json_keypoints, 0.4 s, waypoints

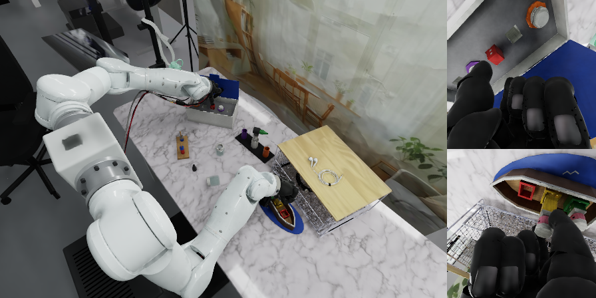R 479 -235 98, 15 25 -96, -80 60 3, 17, tips 6 -128 191, 19 -145 184, 11 -119 114, 15 -111 103, 21 -115 96. L 579 356 123, 0 0 -100, 79 61 0, 33, tips -31 135 201, -23 167 201, -11 118 119, -7 114 105, 2 117 92. Camera 42 -428 964, 37 47 -80, 79 -61 0
{"right": {"points": [461.2, -264.5, 213.3, 493.3, -245.8, 97.7, 463.9, -223.9, 98.9], "thumb": [5.9, -128.1, 191.0], "index": [19.4, -145.5, 184.4], "middle": [10.6, -119.1, 113.5], "ring": [14.9, -110.9, 102.9], "little": [20.8, -114.7, 96.1]}, "left": {"points": [579.1, 356.0, 242.7, 600.3, 371.7, 122.7, 558.2, 339.6, 122.7], "thumb": [-31.0, 134.6, 201.3], "index": [-23.1, 166.9, 201.2], "middle": [-11.2, 118.0, 118.9], "ring": [-7.2, 114.4, 105.2], "little": [1.9, 117.2, 92.1]}}

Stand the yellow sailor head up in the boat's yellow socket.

{"right": {"points": [461.6, -262.5, 203.8, 486.9, -239.4, 88.4, 470.9, -227.5, 89.0], "thumb": [5.8, -128.2, 191.0], "index": [19.4, -145.6, 184.4], "ring": [14.7, -111.0, 102.8]}, "left": {"points": [578.8, 356.7, 242.7, 601.0, 373.5, 122.6, 556.6, 339.6, 122.7], "thumb": [-30.8, 134.5, 201.3], "index": [-22.9, 166.6, 201.1], "little": [1.9, 117.3, 92.0]}}
